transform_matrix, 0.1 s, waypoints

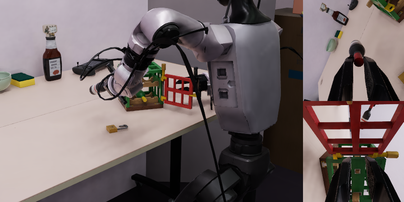R 239 -33 77, 35 94 -2, 0 2 100, 19. L 258 245 140, 87 -40 -27, -44 -40 -81, 12. Camera -585 954 466, 66 -68 -32, -72 -69 0
right matrix: -0.936 -0.002 0.351 0.239 0.351 0.023 0.936 -0.033 -0.010 1.000 -0.020 0.077; gripper: 0.019
left matrix: -0.214 -0.435 0.875 0.258 -0.826 -0.398 -0.400 0.245 0.522 -0.808 -0.274 0.140; gripper: 0.012

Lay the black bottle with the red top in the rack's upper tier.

right matrix: -0.936 -0.001 0.351 0.239 0.351 0.022 0.936 -0.033 -0.009 1.000 -0.021 0.077
left matrix: -0.432 -0.308 0.848 0.233 -0.808 -0.285 -0.515 0.212 0.400 -0.908 -0.126 0.134; gripper: 0.000
